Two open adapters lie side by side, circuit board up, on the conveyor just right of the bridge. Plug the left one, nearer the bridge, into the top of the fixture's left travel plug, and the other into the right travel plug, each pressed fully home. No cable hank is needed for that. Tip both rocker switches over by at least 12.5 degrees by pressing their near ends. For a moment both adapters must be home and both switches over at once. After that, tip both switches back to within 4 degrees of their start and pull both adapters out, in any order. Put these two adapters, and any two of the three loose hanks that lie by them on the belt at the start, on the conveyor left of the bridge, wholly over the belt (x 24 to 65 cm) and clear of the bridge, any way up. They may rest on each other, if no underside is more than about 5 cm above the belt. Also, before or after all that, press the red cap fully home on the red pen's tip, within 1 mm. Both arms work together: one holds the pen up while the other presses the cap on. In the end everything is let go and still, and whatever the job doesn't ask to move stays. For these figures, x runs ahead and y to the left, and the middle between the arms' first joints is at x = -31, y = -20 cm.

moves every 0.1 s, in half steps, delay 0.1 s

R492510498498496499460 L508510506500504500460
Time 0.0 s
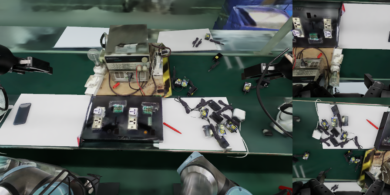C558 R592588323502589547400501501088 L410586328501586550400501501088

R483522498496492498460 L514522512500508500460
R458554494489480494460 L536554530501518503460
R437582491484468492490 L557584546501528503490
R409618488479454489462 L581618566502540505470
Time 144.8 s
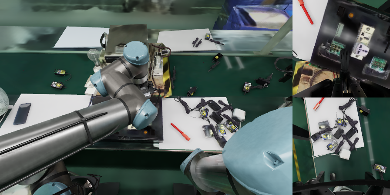C558 R641616326500600500520500598088 L488646344499598517405504470008

L266502498501512498493
L267502496500512500493
L267502496500512500493
L266502498500510500493
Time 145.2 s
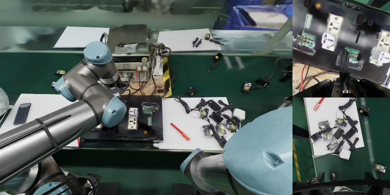C558 R641616326500600500520500598088 L460646344500598517403505474008

L266502498500510500493
L268504510500510500493
L269504522500512500493
L276510546503512499493
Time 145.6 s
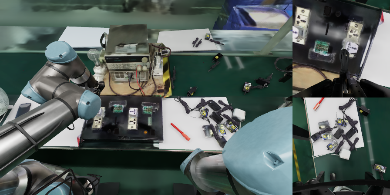C558 R641616326500600500520500598088 L432646345501599517402505479008

L283514570503512499493
L301518602503512499493
L312522627502512501493
L331526650500512500493
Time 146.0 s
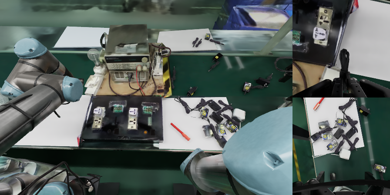C558 R641616326500600500520500598088 L407648353502598517401505484008

L347530668500512500493
L360532682500512500493
L369534691500510500492
L378550687502510501493
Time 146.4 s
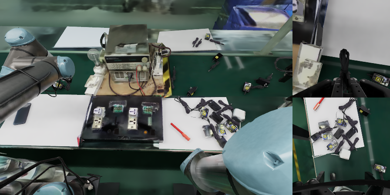C558 R641616326500600500520500598088 L388651372503598517401505489008

L386566680502510501493
L409604644502508501493
L431638613501506498493
L454656573
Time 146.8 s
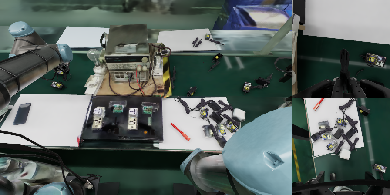C558 R641616326500600500520500598088 L375659393503598517400505493008

L473664542
L486646522
L493626510
L497600501
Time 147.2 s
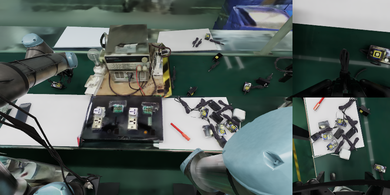C558 R641616326500600500520500598088 L370677401504598518400505494008

L498576499
L501550498
L501532498
L501518498
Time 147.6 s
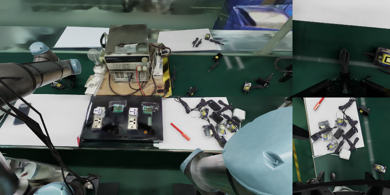C558 R641616326500600500520500598088 L370687401504598518400506494008

L501510498
L501504498
hold
hold
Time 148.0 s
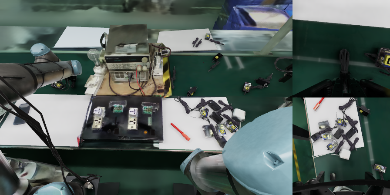C558 R641616326500600500520500598088 L370689401504598518400506494008

hold
L501500498499500502533
L501500498499500502533
L501500498500500500532
L500498500500500500533
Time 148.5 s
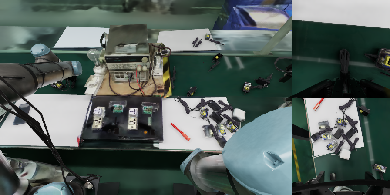C558 R641616326500600500520500598088 L370689401504598517400505494013

L500498500500500500523
L499496502502500501508
L499496502
L499496502
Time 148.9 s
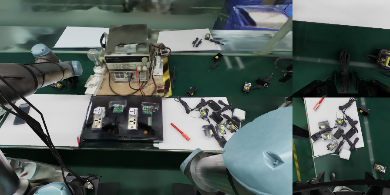C558 R641616326500600500520500598088 L370689400504598517400505494041

hold
hold
hold
hold
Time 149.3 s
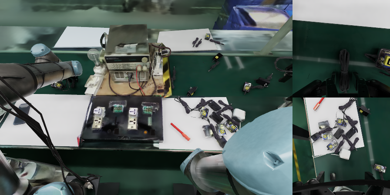C558 R641616326500600500520500598088 L370689401504598518400505494041

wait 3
L500488500
L500474500
L500434500
L499396502
L499354502
L499324502
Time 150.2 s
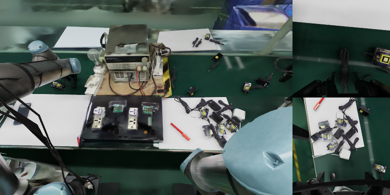C558 R641616326500600500520500598088 L370682400504598517400505494041

L506322489
L512330477
L535366439
L555400405502502501500
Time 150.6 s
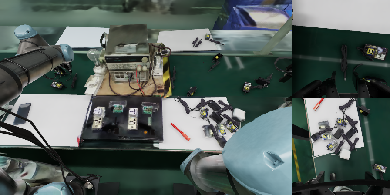C558 R641616326500600500520500598088 L371662399504598518400505494041

L578430367
L593454339501504503500
L604466322
L610472314503504504500
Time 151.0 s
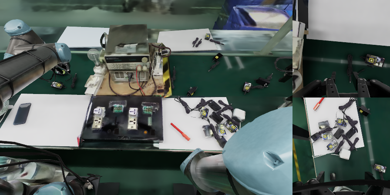C558 R641616326500600500520500598088 L379652385503598518400504495041

L623476316503504504500
L632478321503504504500
L650480337503504504500
L665484352503504504500
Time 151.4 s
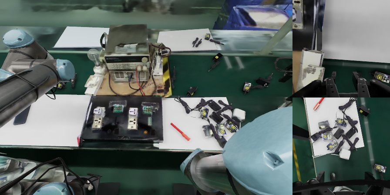C558 R641616326500600500520500598088 L394648364502598519400503496041

L682488379503506504500
L696490400503506504500
L706494428503506504500
L714496451503504504500
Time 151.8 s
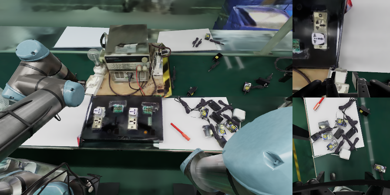C558 R641616326500600500520500598088 L416646349501598520400501499041

L720498470
L722498482503504504500
L726498489
L727498494503504504500
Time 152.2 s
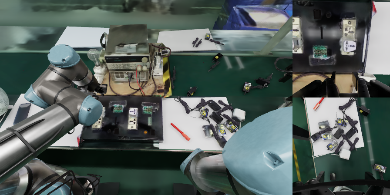C558 R641616326500600500520500598088 L442646344500598521400500500041

L728498497503504504500
L730498498503504504500
L730498498503504504500
L730498498503504504500
